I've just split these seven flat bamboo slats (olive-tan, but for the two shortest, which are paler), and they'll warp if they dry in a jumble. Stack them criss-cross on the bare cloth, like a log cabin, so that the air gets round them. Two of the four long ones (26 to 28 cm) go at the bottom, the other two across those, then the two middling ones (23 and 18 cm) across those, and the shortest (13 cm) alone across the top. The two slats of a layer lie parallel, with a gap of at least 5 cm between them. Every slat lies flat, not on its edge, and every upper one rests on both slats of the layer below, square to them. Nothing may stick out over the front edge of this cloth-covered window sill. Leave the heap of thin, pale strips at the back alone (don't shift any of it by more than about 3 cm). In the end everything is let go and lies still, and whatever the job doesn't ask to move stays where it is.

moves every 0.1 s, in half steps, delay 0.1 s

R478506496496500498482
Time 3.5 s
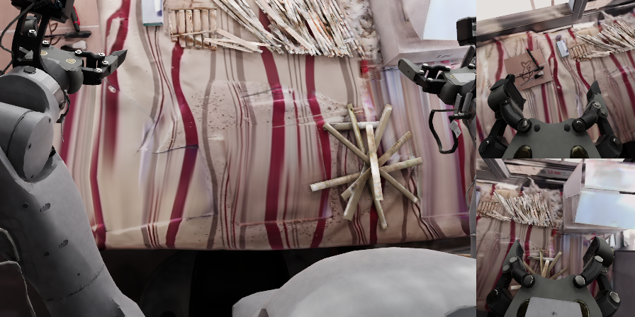C577 R609663329485559579598501518121e622657208 L462660324518558579598499479121e481653210

R457512492492498497482
R427524485476492494472
R418536478463490488481
R417538482459488486472
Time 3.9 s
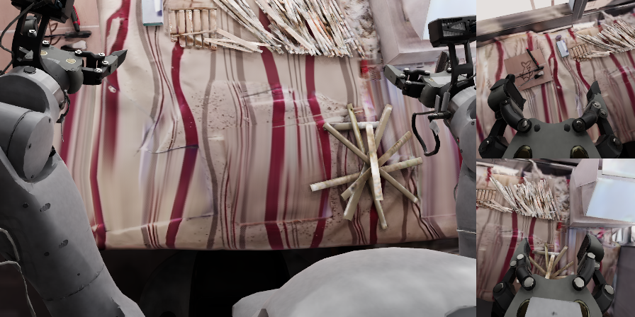C577 R600669326486570570598499521092e622657213 L462660324518558579598499479121e481653210

R423542483457486486481
R431546483457484488472
R474566475451482471480e689342705
R503566486457488470478e586374651
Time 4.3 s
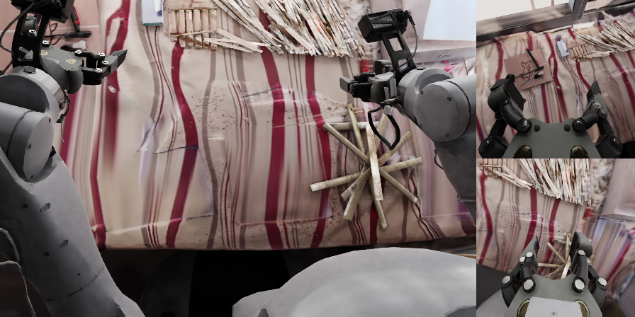C577 R579677319481589542595505532058e637648237 L462660324518558579598499479121e481653210

R500552500470490477487e511424597
R488536501483494488493
R486526499492496495500
R490514497
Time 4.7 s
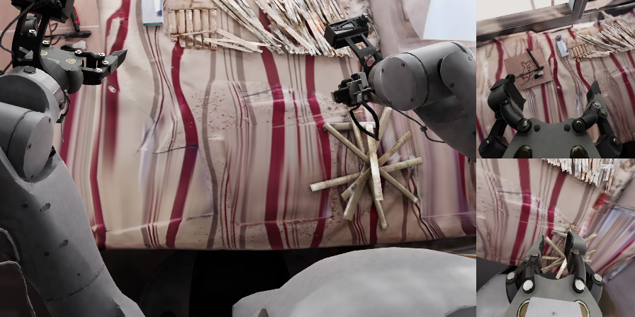C577 R578688317491597523593500537041e645633257 L462660324518558579598499479121e481653210

R496506500e503488510
Re505488509
R506498505
R504500502
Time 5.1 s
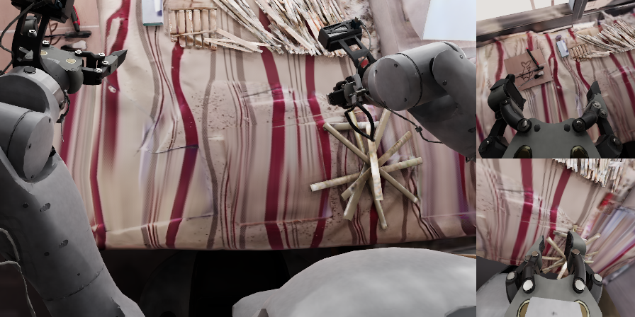C577 R577689316491597521592500538041e645633258 L462660324518558579598499479121e481653210

R502500502
hold
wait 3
Re513476515
Re521452528
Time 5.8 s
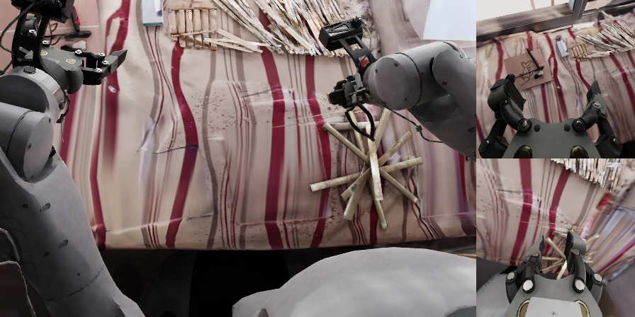C577 R576689316491597521592500538041e645631259 L462660324518558579598499479121e481653210

R507498507e525440535
R506498505e521434536
R508500503e521426536
R514500505e518418538
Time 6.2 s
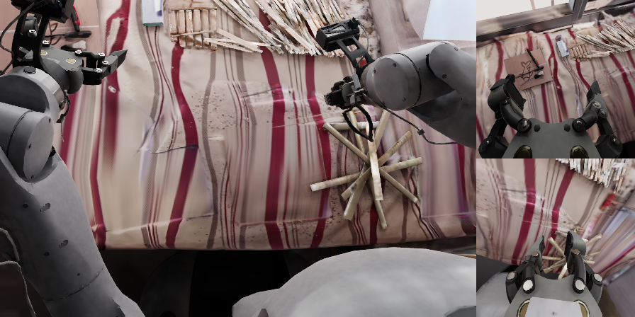C577 R575689316490597521592501539041e648622264 L462660324518558579598499479121e481653210

R516500504e514412538
R516500504e509408537
R518502504500506498500e503406536
R516502502498506498500e497400536
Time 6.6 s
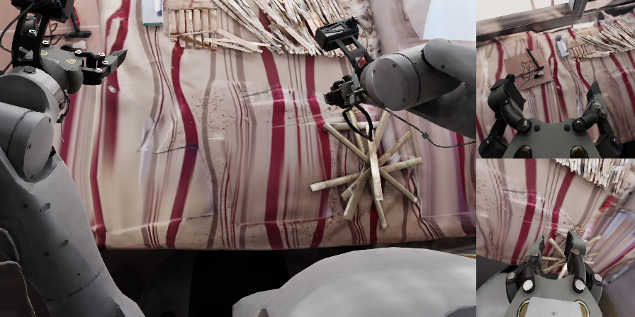C577 R575689316490597522592501540041e649611270 L462660324518558579598499479121e481653210

R516502502498506498500e488392537
R516500506e480386538
R519502508502506496500e472382536
R527502511502508496500e467378533
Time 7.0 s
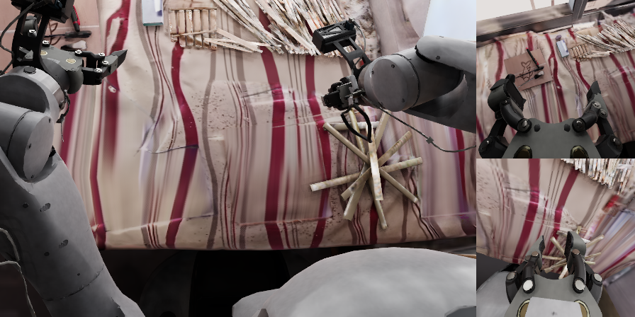C577 R573689315488597520591502541041e648600274 L462660324518558579598499479121e481653210

R533500513503510494500e459374530
R538500518503512494500e451372527
R542498520505514494500e444372523
R550496525505516492500e438372518
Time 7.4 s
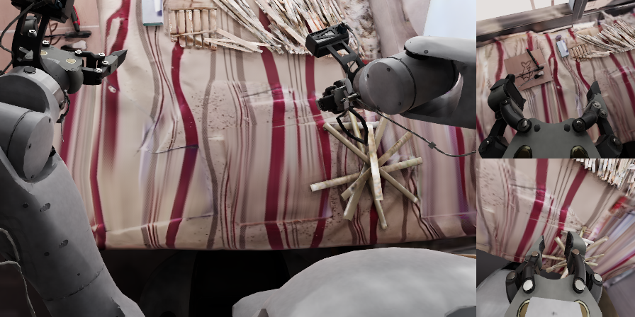C577 R571689313486597518590504544041e642589279 L462660324518558579598499479121e481653210

R553496529505518492500e430374513
R559494536507518491500e425378507
R562492542509520491500e421384503
R549490535509516493500e412394500
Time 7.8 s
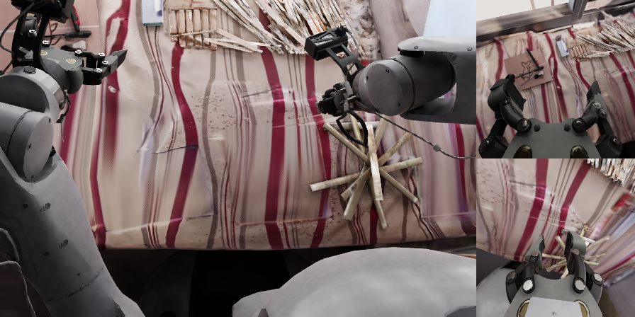C577 R572690313487598517590504543040e634576281 L462660324518558579598499479121e481653210

R535490529507512495500e404404495
R539490532509514495500e404414491
R540486540511516495500e411426485
R544484544513516495500e415436482
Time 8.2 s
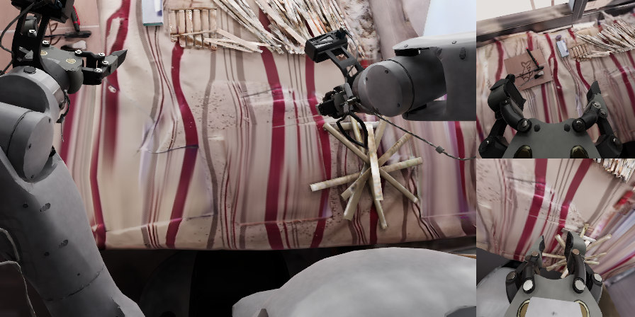C577 R572691311488598515590504544040e620565282 L462660324518558579598499479121e481653210

R544482548513516495500e425446481
R547480553515518495500
R545476559516520498500
R527484537510514499500
